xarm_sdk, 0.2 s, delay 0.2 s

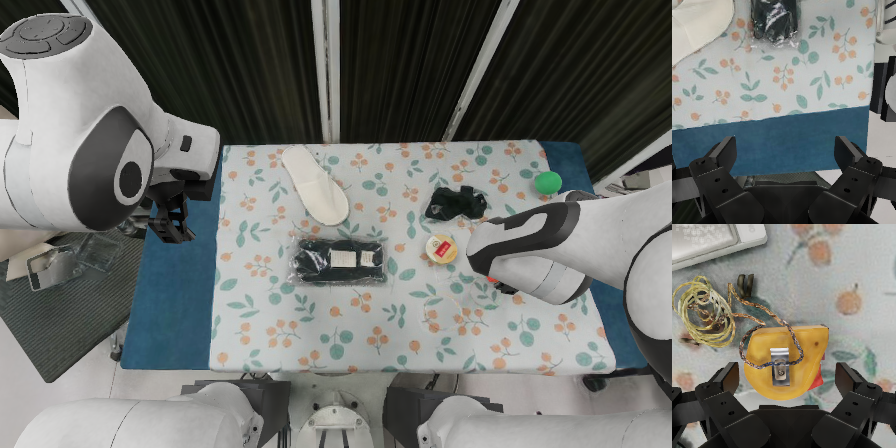R 353 -359 36, 0 0 -100, -99 11 0, 85. L 332 257 327, 0 0 -100, -100 1 0, 85. Camera 93 13 857, 39 2 -92, 5 -100 0
right.set_servo_cartesian([352.9, -358.5, 36.0, -179.7, 0.0, -96.3])
right.set_gripper_position(850)
left.set_servo_cartesian([331.9, 256.5, 326.9, -179.9, 0.2, -90.3])
left.set_gripper_position(849)

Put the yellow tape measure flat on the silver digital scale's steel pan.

right.set_servo_cartesian([357.1, -358.5, 18.3, -179.9, 0.1, -95.9])
